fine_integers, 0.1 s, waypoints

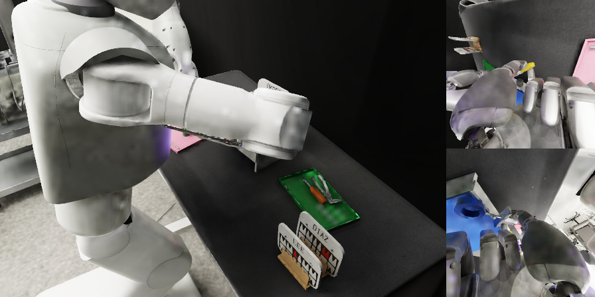R 371 -38 113, -8 7 -99, -78 -62 2, 15, tips -47 -81 194, -45 -104 194, -30 -74 98, -9 -79 96, 11 -86 85. L 296 51 106, -33 -47 -82, 63 53 -57, 8, tips -45 86 191, -46 105 194, -25 80 101, -5 81 94, 14 86 83. Camera -126 -782 819, 40 66 -63, 86 -52 0
37083,-3765,11299,-28010,13514,1628,1541,-4727,-8133,19392,-4495,-10438,19379,-2997,-7402,9809,-894,-7940,9578,1097,-8623,8458,29576,5119,10592,-11619,-26410,9031,832,-4477,8605,19122,-4641,10527,19407,-2513,7979,10100,-459,8138,9367,1361,8611,8316

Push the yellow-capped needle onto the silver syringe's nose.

36741,-3558,11299,-28061,13339,1818,0,-4759,-8081,19422,-4493,-10428,19375,-2997,-7402,9808,-900,-7949,9568,1097,-8623,8458,29405,5223,10592,-11772,-26475,9097,0,-4510,8556,19152,-4629,10494,19392,-2514,7980,10099,-460,8138,9366,1360,8612,8315
